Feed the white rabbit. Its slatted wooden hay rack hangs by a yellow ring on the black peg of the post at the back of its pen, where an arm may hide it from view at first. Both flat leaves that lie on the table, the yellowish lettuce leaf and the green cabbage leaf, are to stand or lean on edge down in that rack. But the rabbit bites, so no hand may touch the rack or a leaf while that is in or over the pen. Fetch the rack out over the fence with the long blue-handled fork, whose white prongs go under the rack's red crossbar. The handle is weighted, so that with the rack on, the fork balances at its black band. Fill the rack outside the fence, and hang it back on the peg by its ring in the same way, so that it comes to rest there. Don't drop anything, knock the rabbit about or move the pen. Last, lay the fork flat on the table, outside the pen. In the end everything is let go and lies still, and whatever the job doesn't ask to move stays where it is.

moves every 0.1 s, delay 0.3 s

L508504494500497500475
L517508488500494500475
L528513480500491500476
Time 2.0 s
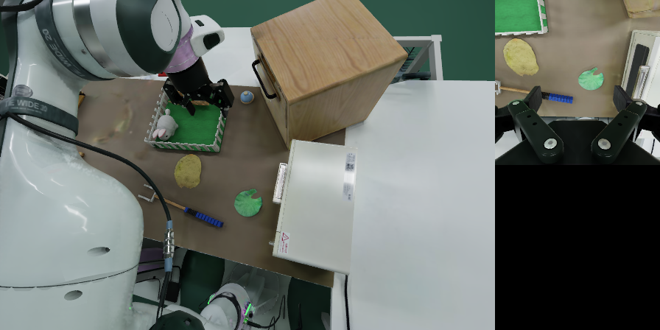C568 R456609324499600492598500481088e447570216 L281613361497600496596502472088e258566250

L536516473501489500493
L535515473502489499500
L535515470502488499500
L535515468502487499500
L536517467502486499500
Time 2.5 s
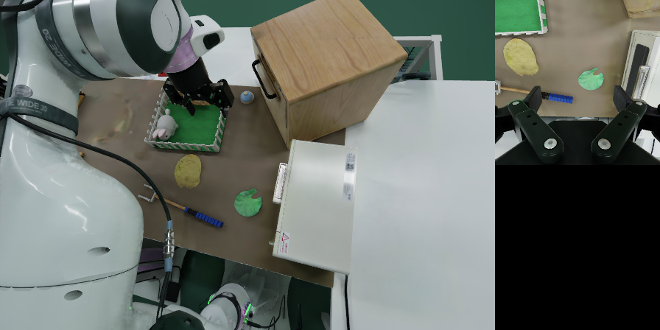C568 R456609324499600492598500481088e447570216 L289616358496600494598502479063e258566248

L527513475502490498500
L527513475502489498500
L529514474502488498500
L534516470502487498500
L527513476502490499500
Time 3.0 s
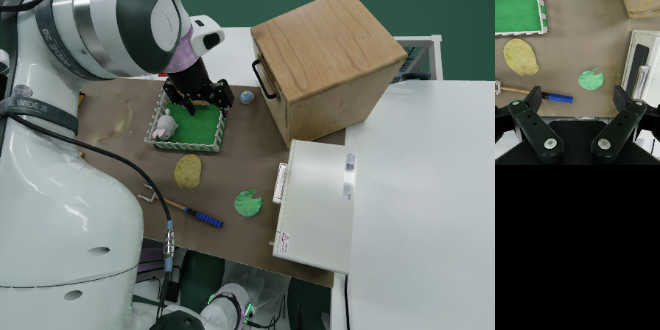C568 R456609324499600492598500481088e447570216 L301621349496600495600503493063e259565242

L528513475502490499500
L529513474502488498500
L534516471502487498500
L526512477502490498500
L527512476502489499500
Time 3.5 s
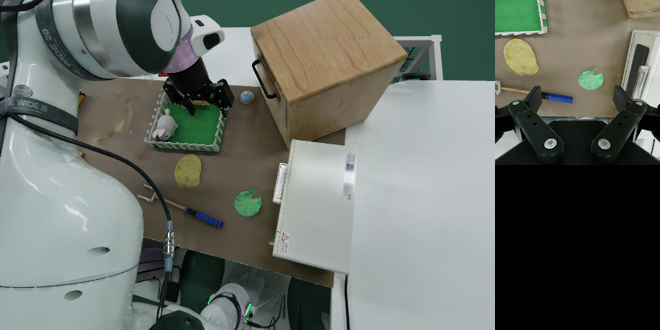C568 R456609324499600492598500481088e447570216 L312626341497600495600504505063e260564238

L529513475502488498500
L535515471502487498500
L527512477502490498500
L527512476502489499500
L529512476502488498500
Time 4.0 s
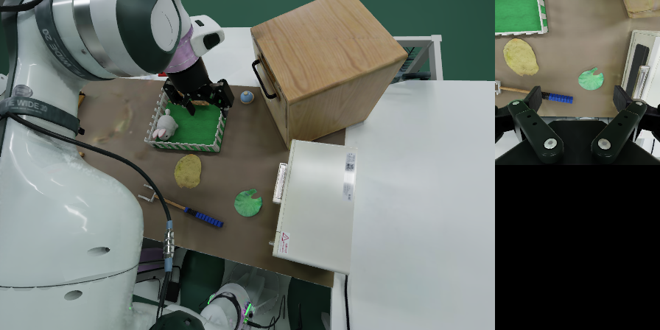C568 R456609324499600492598500481088e447570216 L323631333497600495598504518063e261564235

L534514472502487498500
L526511478502490498500
L527512477502489498500
L529513476502488498500
L534515473502486498500
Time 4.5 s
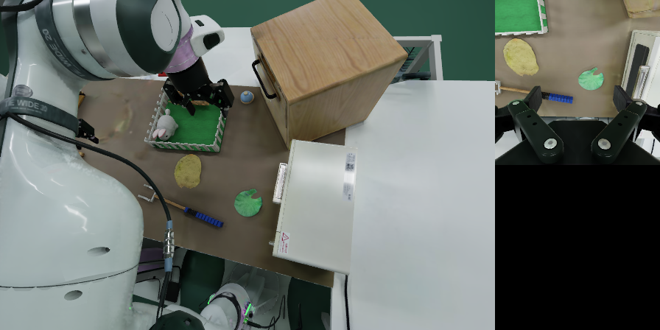C568 R456609324499600492598500481088e447570216 L334637325498600495595504530063e262564233

L526511478501490498500
L528512478501490498500
L530514478501488498500
L536517476501487498500
L529514481501490498500
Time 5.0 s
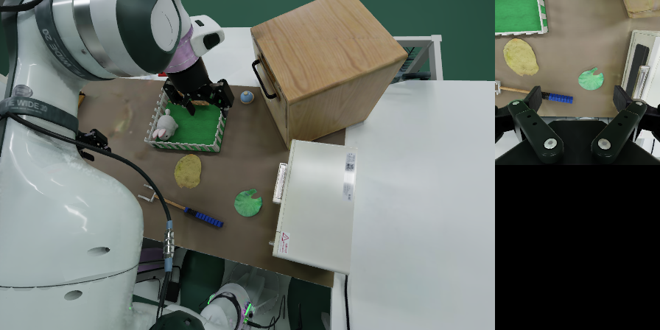C568 R456609324499600492598500481088e447570216 L344641317498600497591503541063e264564232

L531514480501490499500
L532514480501488499500
L537516477501487499500
L529513483501490499500
L530513483502490499500
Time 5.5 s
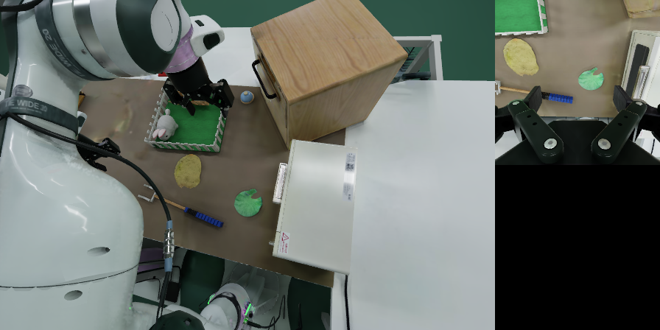C568 R456609324499600492598500481088e447570216 L354646309499600497585503552063e265564233

L532513483502489499500
L536515480503487500500
L529511486502490500500
L531511485502490500500
L534511485502489500500
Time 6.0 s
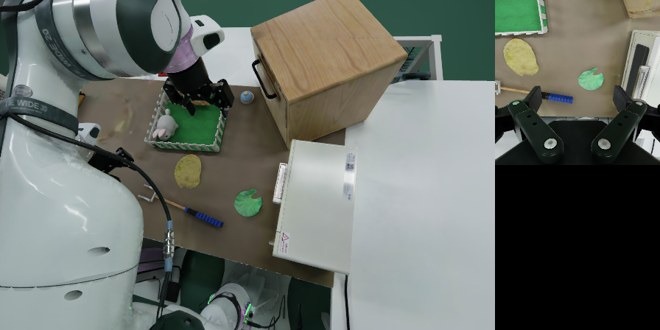C568 R456609324499600492598500481088e447570216 L365651301500600496577502564063e268565235

L539513482503488500500
L532510487502491499500
L534511486502491499500
L535511485502489499500
L540513482502487499500
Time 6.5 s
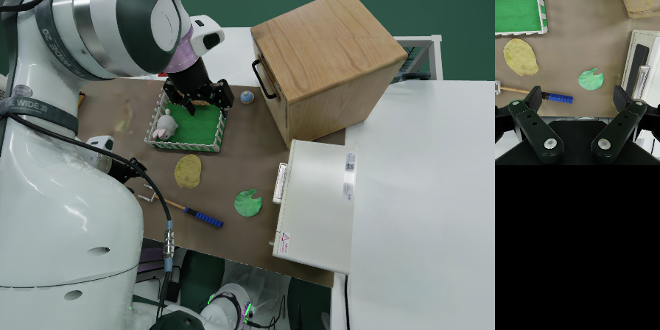C568 R456609324499600492598500481088e447570216 L376657292499600497568503573063e272567239

L533510486502491499500
L534512485502488499500
L535514485502485499500
L533513486502485499500
L534519485501489499500
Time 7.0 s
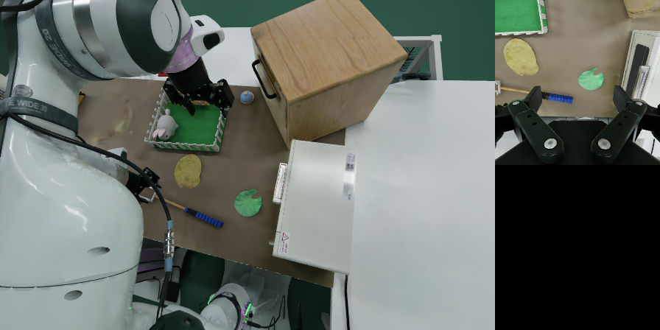C568 R456609324499600492598500481088e447570216 L386662285500600498559502581063e277569244

L534525485501492499500
L534531485501493499500
L527524490501495499500
L523526493501495499500
L520526497502495499500
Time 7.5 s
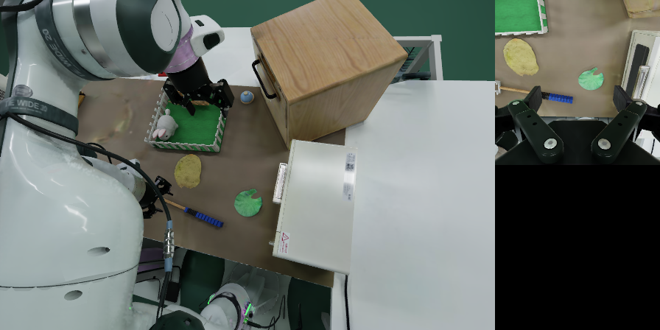C568 R456609324499600492598500481088e447570216 L396669278500600498547501588063e284573249

L518526499502495499500
L516525498502495499500
L513518500502496499500
L512514501503497499500
L511511502503497499500
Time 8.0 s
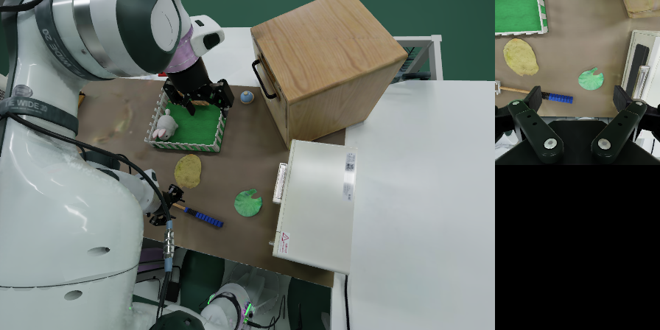C568 R456609324499600492598500481088e447570216 L402680274500600498542502591063e290577253

L510509502503497499500
L510509502503498499500
L509508502503498499500
L509508502502498499500e510504494
L509508502502498499500e510504493
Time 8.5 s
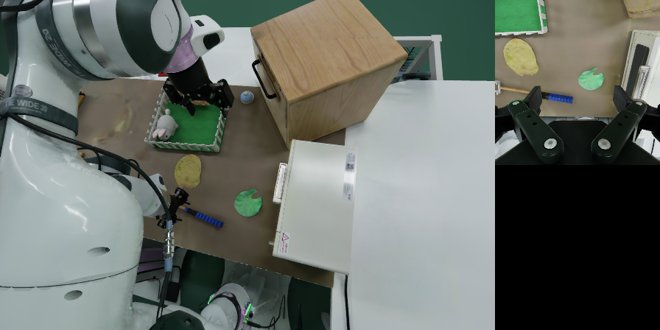C568 R456609324499600492598500481088e447570216 L404686273500600498540502592063e293580255

L508506501502498499500
L508503499
L507500499
L506499500
L505498500
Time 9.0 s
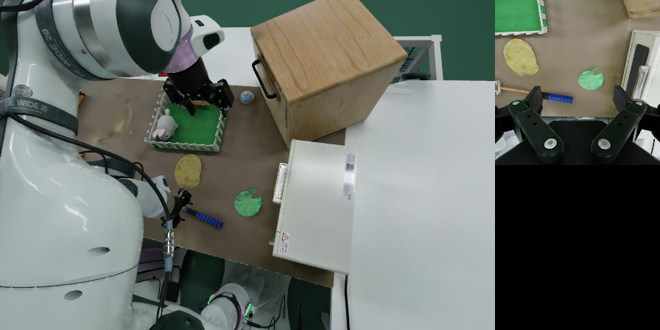C568 R456609324499600492598500481088e447570216 L405689273499600500539501592063e295581254

L505498500
L504499499
L503499499
hold
hold
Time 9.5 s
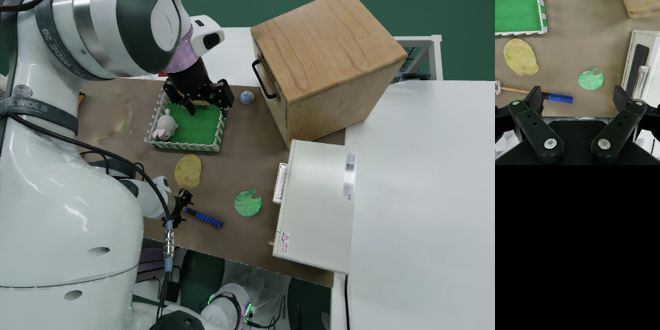C568 R456609324499600492598500481088e447570216 L406689273500600500538500592063e296581254

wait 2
L500509499
L501516499
L500517499
L499519499
L499518500
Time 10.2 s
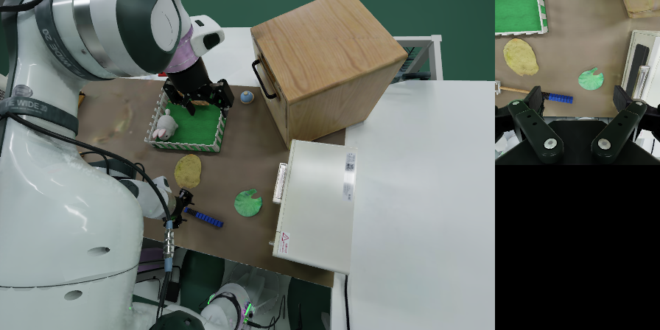C568 R456609324499600492598500481088e447570216 L407690273501600500537500593063e296581254

L498516501
L497512501e504501494
L496510502e504500492
L496509501
L496509499
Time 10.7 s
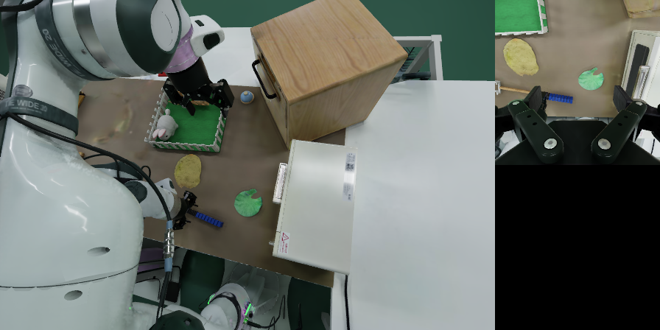C568 R456609324499600492598500481088e447570216 L408696272501600498537502593063e299584255

L495510499
L495509499
L495507499
L495504499
L495503499
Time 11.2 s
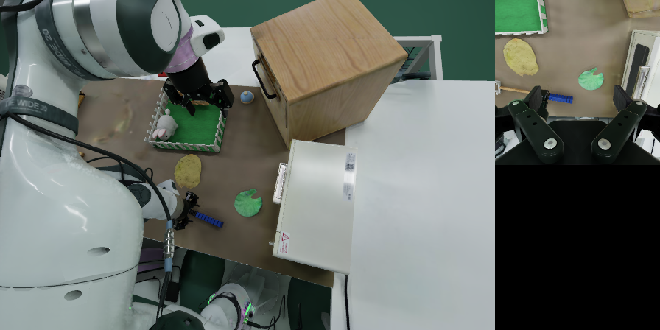C568 R456609324499600492598500481088e447570216 L408699273501600500537500593063e301584254

L495502499
L495501500
L496500500
L497498501
L497498501
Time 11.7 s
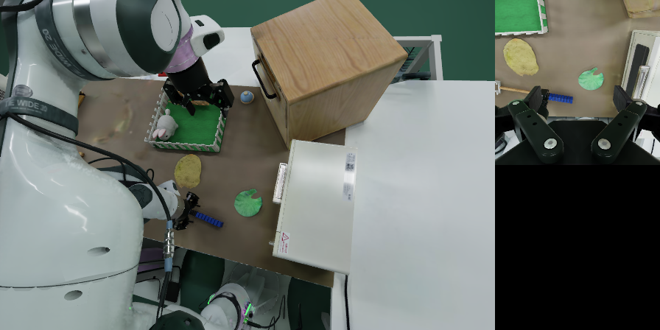C568 R456609324499600492598500481088e447570216 L408701272500600499537500593063e301585254

L497497501
L498497501
L498498501
L499499501
hold
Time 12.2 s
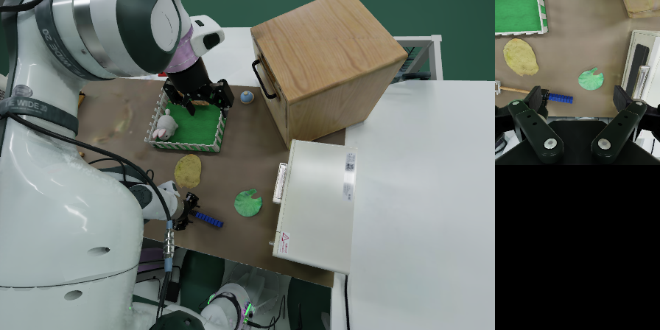C568 R456609324499600492598500481088e447570216 L408701272500600499537500593063e301585254

hold
hold
hold
R502508496501503499462 L501500501500500500460
R505515491503506498462 L501500501500500500460
R509527484505512496463 L501500501500500500460
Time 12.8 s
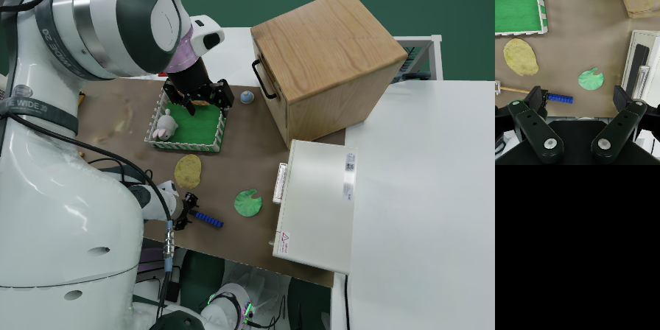C568 R456609324499600492598500481088e447570215 L407700272500600500538500593063e300584253

R512535476507516494479 L501500501500500500460
R510527475506514495494 L501500501500500500471
R510530469507515495500 L500500500500500500479
R512533468508516494500 L500500500500500500479e503500494
R511529471507515495500 L500500500500500500479e503500493
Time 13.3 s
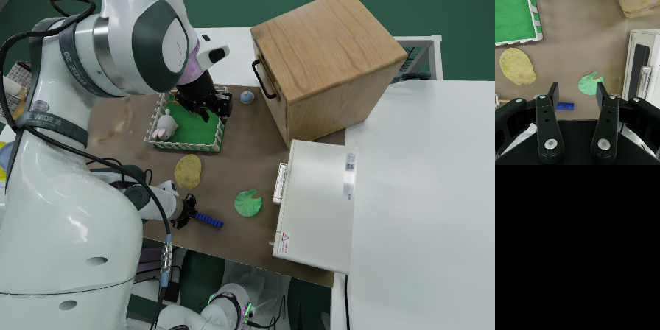C568 R458616324501600496596497473050e445569210 L407700272500600500538500593022e300584253

R512533469508516495500 L500491500
R513535468509517494500 L500482499
R511530472508515494500 L500480499
R512532470508515494500 L497466500
R514532470508516493500 L493455500499501501490
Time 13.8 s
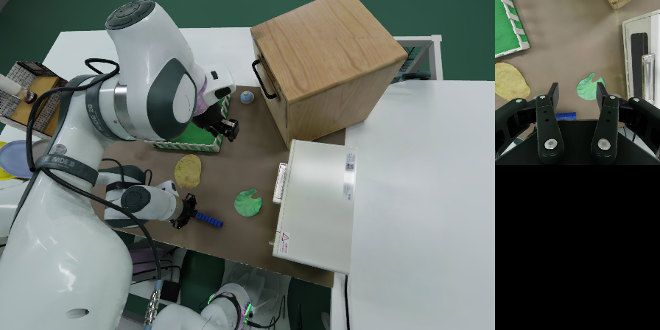C568 R461627317507600502590495457050e441566197 L407700273500600501538499592022e300584252

R514529473507515493500 L491454500
R515528473507515493500 L487449502498503501490
R514528474508515493500 L483448504498504501490
R515528474508515492500 L481448505498505501490
R515529473508515492500 L476449506498506501490
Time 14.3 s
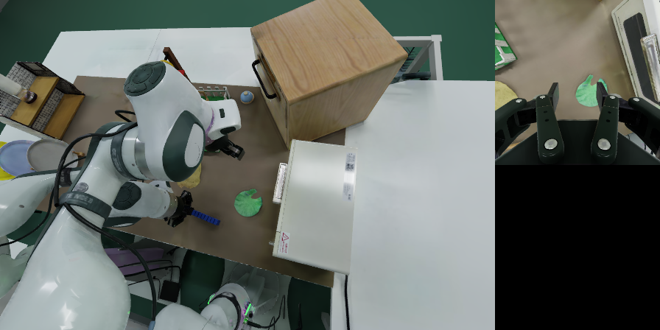C568 R464639309513599508581494442050e436565186 L406691275501600502539498592022e297580250

R514530473508515492500 L473450505498506501490
R514529474508515492500 L471452505498506501490
R515531473508516491500 L467457506498508501490
R516532473509517491500 L463461507497510500490
R514526477507515492500 L468470504497508500490
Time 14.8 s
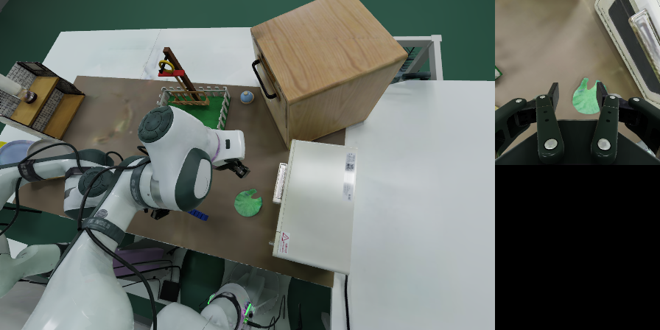C568 R468651303520597513570496428050e432566178 L400675280501600502545498589022e289575247

R514525478508516491500 L467475505498513500490
R514525481509518491500 L466479505498518501490
R515532483507514492500 L463482507498520501490
R516538484505510493500 L461483509498520501490
R516537487504506495500 L463484509498518500490
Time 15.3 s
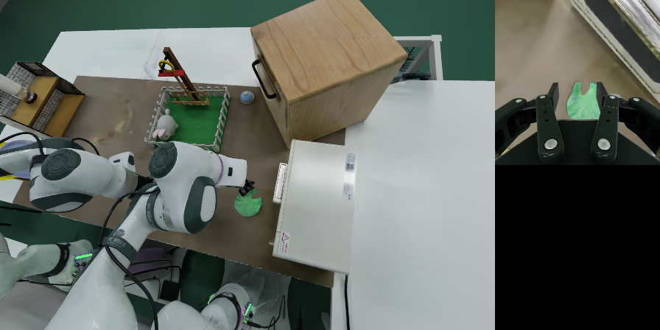C568 R471662296529594516555497416050e427568174 L389665286501600502557498582022e280570243

R516540492503505496500 L462485510498517500490
R515543498502504497500 L461485510498518500490
R513542501502503498500 L464485508498516500490
R512543504502503498500 L462485510498517500490
R513544505502503499500 L460484511498519499490
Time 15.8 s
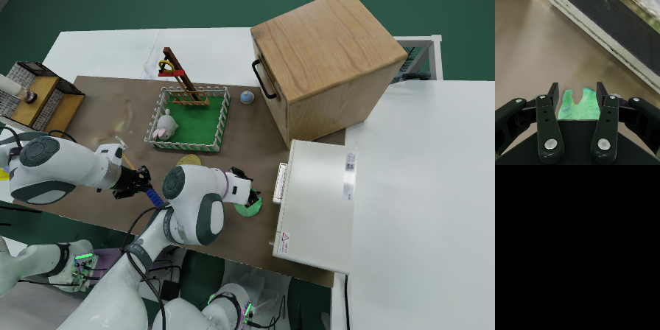C568 R476676291536592517546499411050e425568176 L377662292500600501575499566022e273567239

R511536505502503499500 L465485508498516499490
R514530504 L463485509498517499490
R518524503 L462484509498518499490
R518517503 L468486506498516500490
R513515504 L466485508498517500490
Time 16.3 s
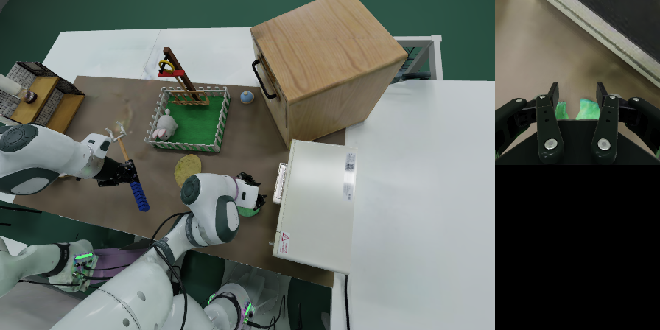C568 R480691291539591518543499410050e428566188 L363659300500600501588500548022e266565234

R508514505 L464485509498519499490
R504511506 L469486507498516499490
R502509506 L466486509497517499490
R502508506 L464485510497518499490
R502505506 L470486507497516499490
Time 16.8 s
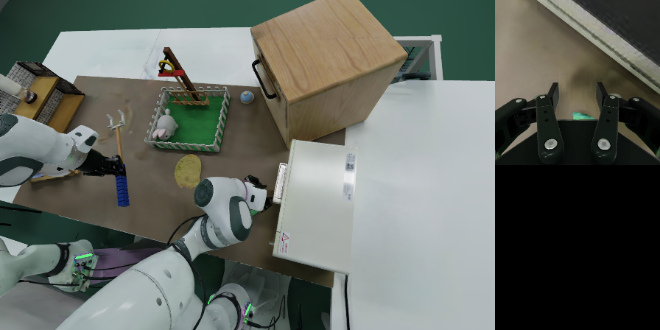C568 R485698291539591517543499410050e434566195 L350656307499600502596500527022e261564230

R502505505 L471486507498515499490
R502504505 L474487505498515499490
R501504505 L476487504498514499490
R501503505 L478488504498512500490
R501503505 L481489502498510500490
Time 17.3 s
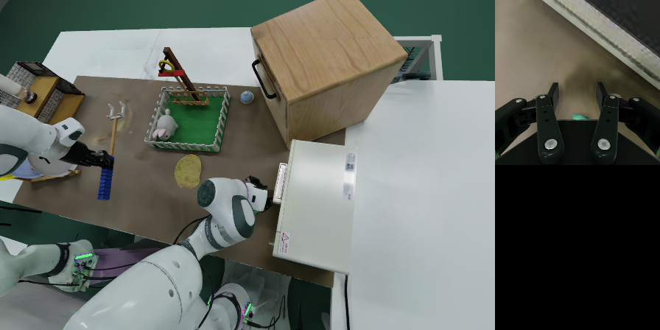C568 R485701291539591517543499410050e436566198 L338654313500600501600500507022e256563228

R502502505 L485489501498508500490
R502502505 L488490500499507500490
R502502505 L490490499499506500490
R502502505 L490491499499506500490
R501502505 L490491499499505501490
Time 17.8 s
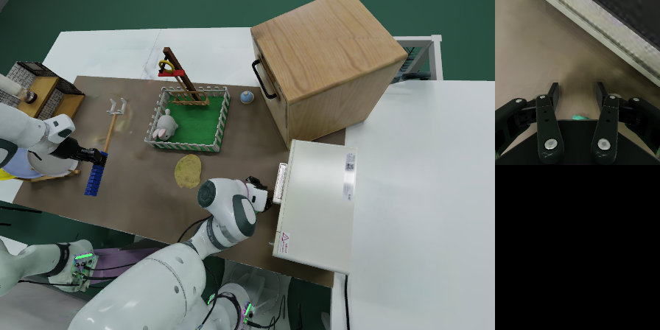C568 R485702291539591517543499410050e438566199 L330653317500600501600500493022e254563226

R501502505 L489491500499505501490
R501501505 L491491499499504501490
R501501504 L494491498499503501490
R501501504 L496491497
R501501504 L497491496
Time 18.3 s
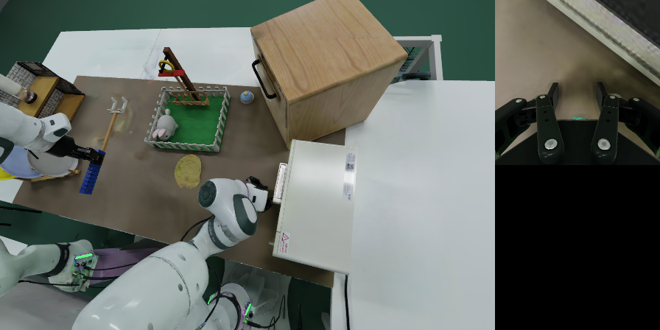C568 R485703291539591517543499410050e439566200 L327652318501600500599499487022e253563226

R501501503 L497492496
R500501502 L497492496
L498492497
L499493499
L501495500
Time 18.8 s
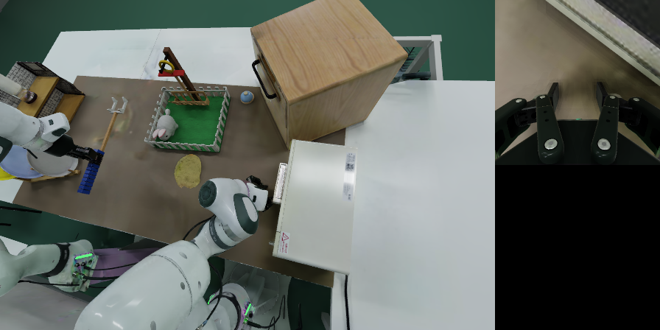C568 R485703292539590518542500409050e439566200 L326652318501600500599499485022e252563226

L501498501
L502500502
L502501502
L502501502
L502502502
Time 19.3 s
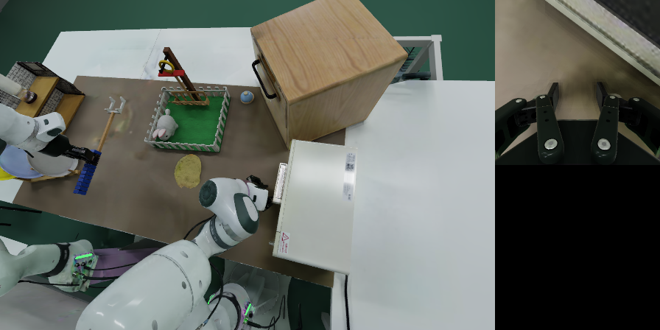C568 R485703292539590518542500409050e440566201 L326650317500600500599500485022e251563225

L502502501
L501502501
hold
hold
hold
hold
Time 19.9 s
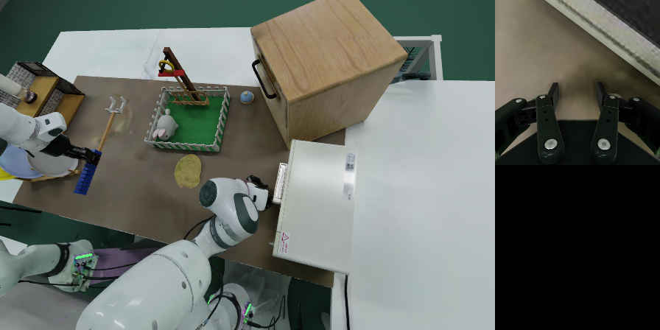C568 R485703292539590518542500409050e440566201 L326650317500600499599500485022e252563225

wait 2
R500503499
R500506499
R500506499
R500506499
R500506499
R500506499
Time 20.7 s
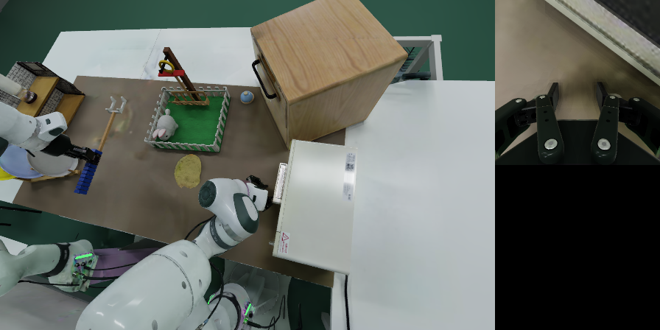C568 R485703292540590519542500409050e440566201 L326650318500600499599500485022e252563225

R500506499
R500506499
R500506499
R500506499
R500506499
R500506499
R500506499
R500506499
R500506499
R497501498
R494496497
R494496497
R494496496
R497496495
R499496495
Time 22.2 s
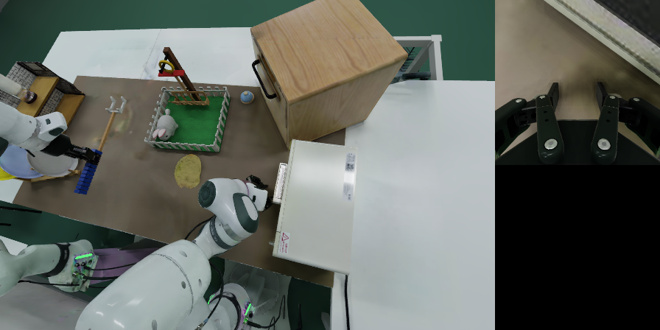C568 R485703293539590519541501409050e439566201 L326650318500600499599500485022e252563225

R500496494
R500496494
R501496495
R503496496
R504496498
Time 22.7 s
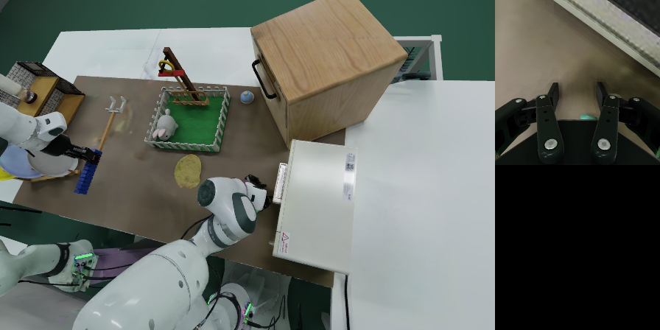C568 R484703293538591519541501409050e439566200 L326650318500600499599500485022e252563225

R504496500
R503496502
R502497503
R501498503
R501499502
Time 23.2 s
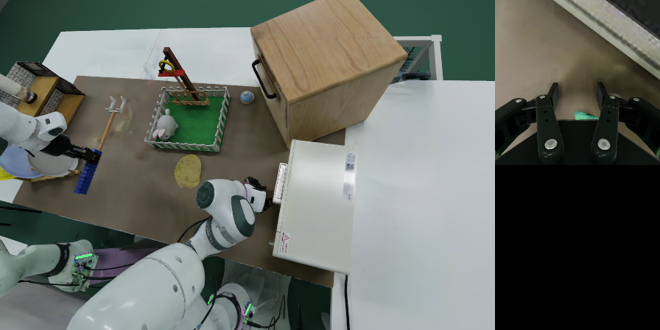C568 R484702291538591518542500409050e437566199 L326650318500600500599500485022e252563225

R500499502
R500500502
R500500502
R500500502
R500500502
R500500502
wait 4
R497503500
R495505499
R491507497
R488509496
R484508494
R482507492
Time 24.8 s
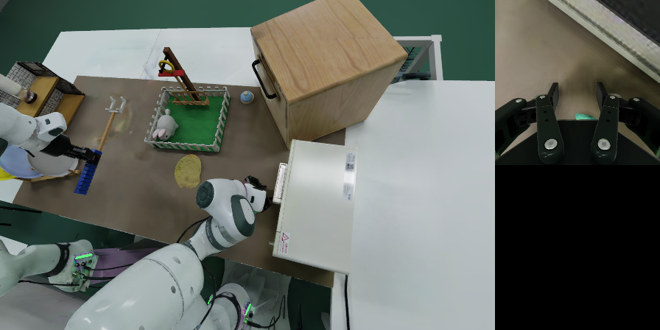C568 R484702292539590518542500409050e437566199 L326650318500600499599500485022e252563225

R480505490500504500500
R480504487500506500500
R479504484500508500500
R480504480499509499500
R480504478499509499500
